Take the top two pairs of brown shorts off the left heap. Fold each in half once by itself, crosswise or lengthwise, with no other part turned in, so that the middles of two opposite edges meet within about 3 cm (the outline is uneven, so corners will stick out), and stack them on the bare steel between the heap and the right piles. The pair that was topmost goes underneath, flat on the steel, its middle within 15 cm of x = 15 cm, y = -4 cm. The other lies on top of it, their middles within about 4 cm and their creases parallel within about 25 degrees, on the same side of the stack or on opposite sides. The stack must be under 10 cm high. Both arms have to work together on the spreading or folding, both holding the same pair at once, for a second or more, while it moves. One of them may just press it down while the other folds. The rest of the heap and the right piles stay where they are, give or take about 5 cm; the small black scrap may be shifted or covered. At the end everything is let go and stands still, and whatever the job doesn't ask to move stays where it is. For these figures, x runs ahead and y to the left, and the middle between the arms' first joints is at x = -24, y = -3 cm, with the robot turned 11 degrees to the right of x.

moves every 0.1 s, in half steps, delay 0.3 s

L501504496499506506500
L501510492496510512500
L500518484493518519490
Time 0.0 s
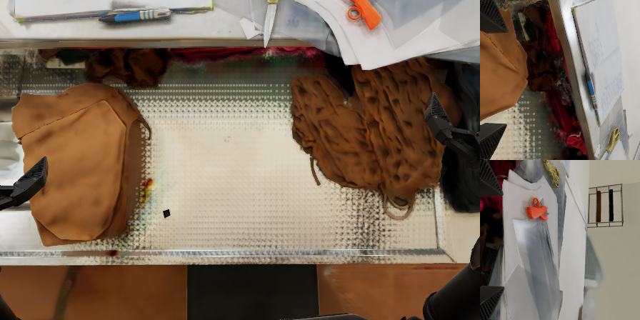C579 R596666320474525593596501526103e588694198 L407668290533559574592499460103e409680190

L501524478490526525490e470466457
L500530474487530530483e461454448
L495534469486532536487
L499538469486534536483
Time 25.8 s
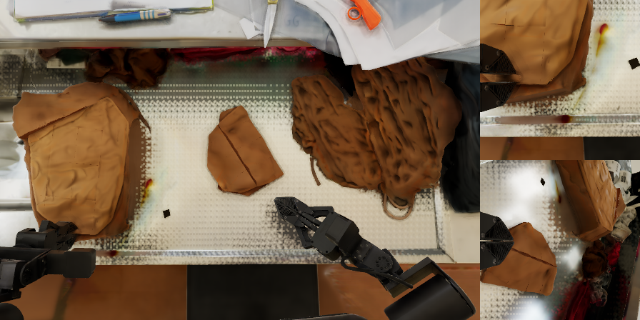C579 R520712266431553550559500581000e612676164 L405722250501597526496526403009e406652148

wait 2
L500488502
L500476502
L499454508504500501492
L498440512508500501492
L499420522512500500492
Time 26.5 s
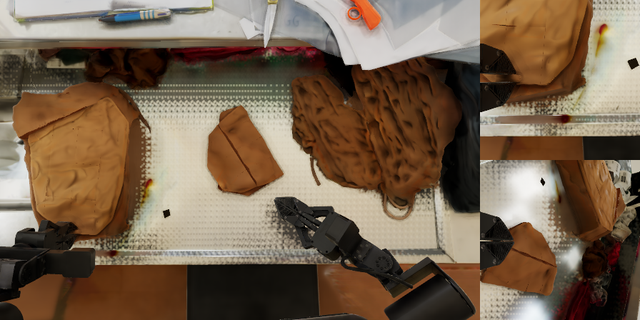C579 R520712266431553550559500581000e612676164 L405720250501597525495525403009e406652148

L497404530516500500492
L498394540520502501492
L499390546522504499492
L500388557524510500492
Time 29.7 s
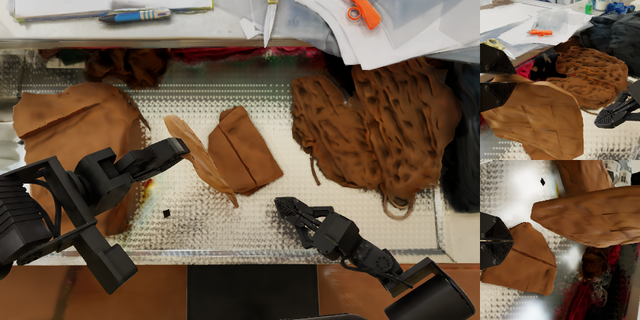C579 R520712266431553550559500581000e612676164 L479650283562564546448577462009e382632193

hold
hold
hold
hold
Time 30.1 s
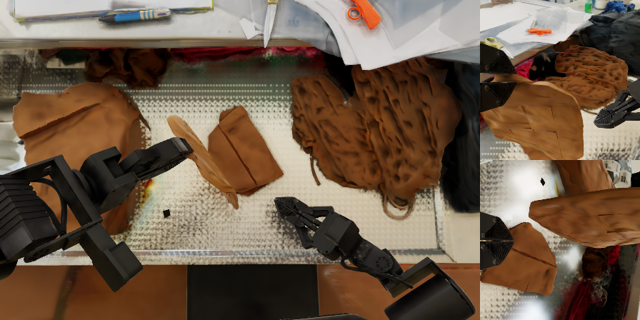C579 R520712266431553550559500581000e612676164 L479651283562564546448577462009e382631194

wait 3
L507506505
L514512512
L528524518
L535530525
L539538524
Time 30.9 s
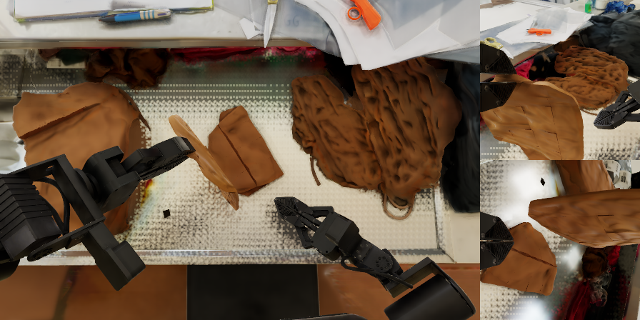C579 R520712266431553550559500581000e612676164 L481652284562564546448577462009e382629196

L539544526
L537548524
L535550523
L535552522
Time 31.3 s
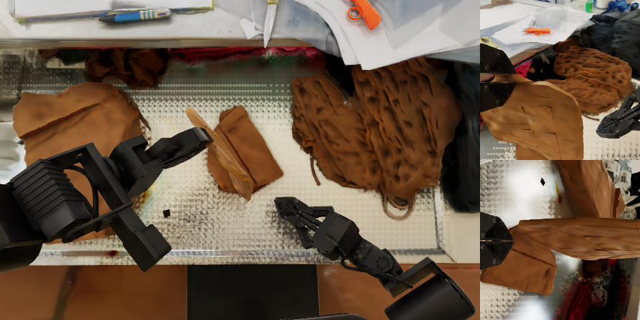C579 R520712266431553550559500581000e612676164 L489658290562563546449577463009e383621205

L533554521
L532556519
L531556521
R486502510 L530558519
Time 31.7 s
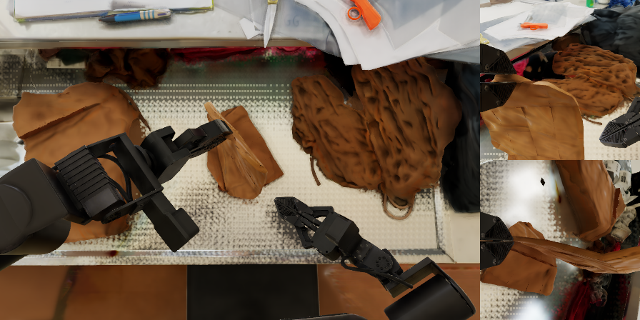C579 R520712266431553550559500581000e612676165 L496667295562563546449577463009e386614217

R473506520 L528560516
R452506535 L528560516
R439508545 L530560517
R434508549 L528556516
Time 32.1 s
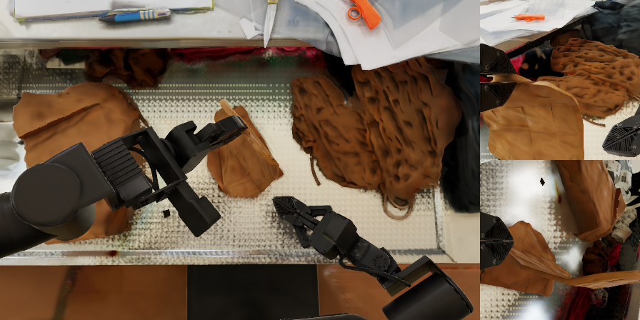C579 R518713268431553550559500581000e610679168 L502677300562564546449577463009e391610229

R438514547 L528554516
R454532534 L520542513
R468546523 L515530508
R480558515 L507514507
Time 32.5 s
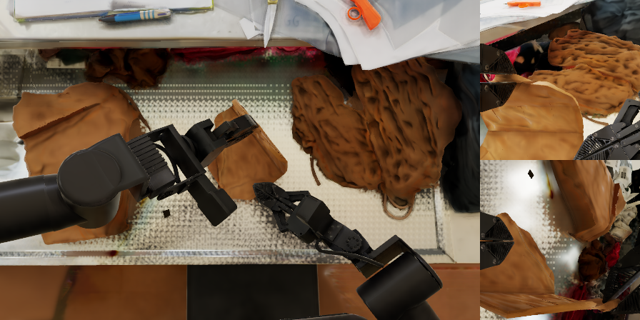C579 R506716277431553550559500581000e602687178 L508688304562564546448577462009e397611238

R484560512 L503504505
R489552506
R493542505
R495526503
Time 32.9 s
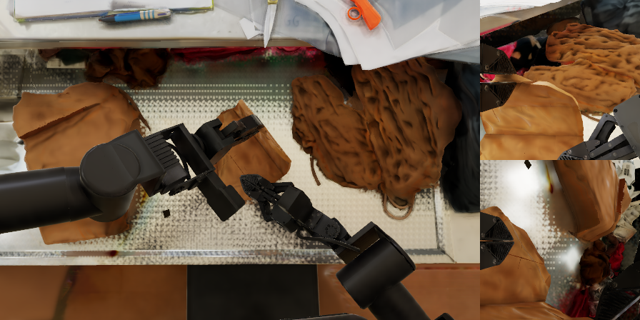C579 R501726281431552550559500581000e598690182 L510692305562565545448576462009e400612243

R500518502
R500512500
R502508498
R502506498
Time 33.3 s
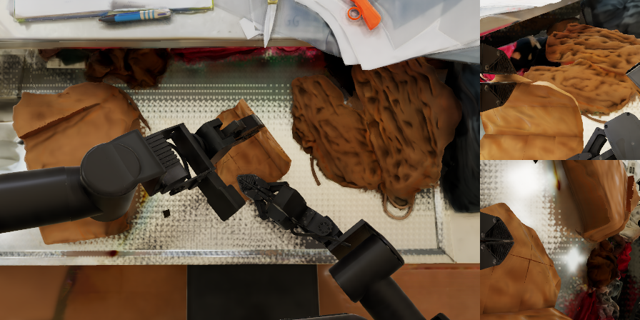C579 R500731281431552550559500581000e597691183 L510692305562565545448576462009e400612243

R502506498
R502506498
R502506498
R502506500
R500506500
R500506500
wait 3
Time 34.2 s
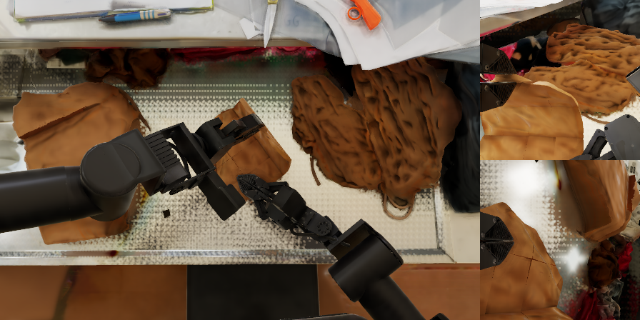C579 R500732281431552550559500581000e597691183 L510692305562564545448576462009e400612243

L498504498
R500504500 L498506498
R500504500 L496512497498500502492
L495518495
L495520495497502504492
L495522493
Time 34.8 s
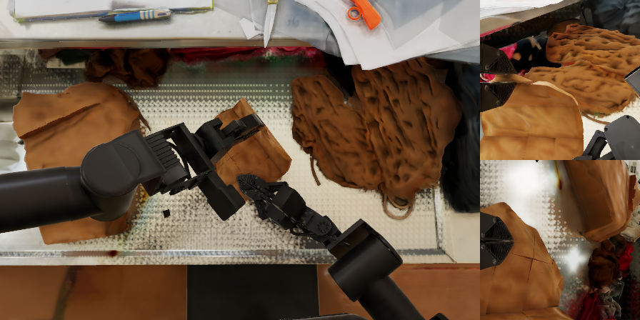C579 R500732281431552550559500581000e597691183 L510692305562564545448577462009e400612243

L493520493497500504492
L493520493
L491516491495500503492
L488514488495500505492
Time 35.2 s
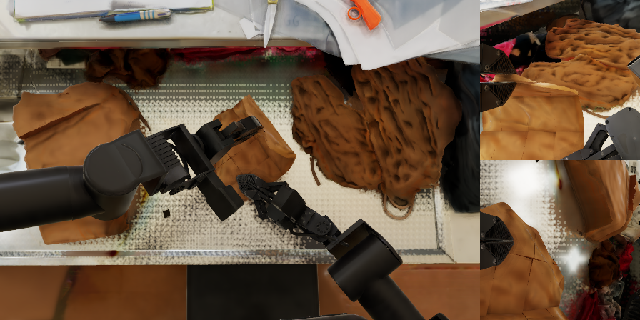C579 R500732281431552550559500581000e597691183 L509696305561566544446575462009e400613243

L484512487495500505492
L484508487495500505492
L484508487495500505492
L484508487
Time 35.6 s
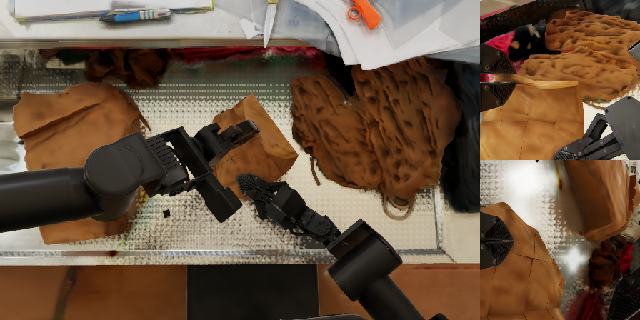C579 R500732281431552550559500581000e597691183 L507698303559569543444573460009e400613243

L484510487497500504492
L482510485495500505492
L482510485495500505492
L482512485
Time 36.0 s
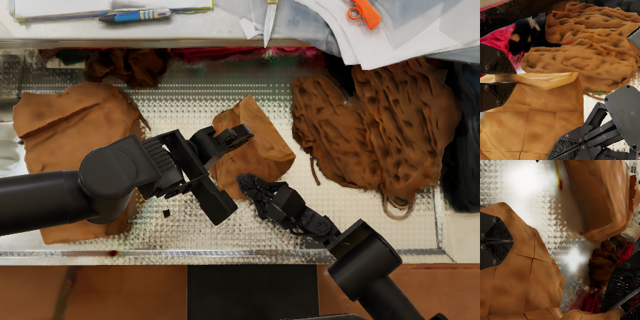C579 R500732281431552550559500581000e597691183 L504700301557571541442570459009e399613241

R507488495 L482514485495500503492
R513476492 L482514485495500505491
R532464477 L482512485495500505492
R548454463 L480514483495500505492
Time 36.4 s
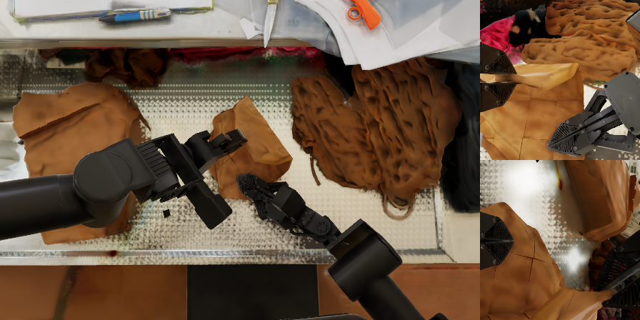C579 R500732281431553550559500581000e598690182 L500702298555574539440567457009e397613240

R562456451 L476522482495500507492
R569458446 L473526480495500509492
R565458455 L471530477493500509492
R557454468 L471532477493498509492
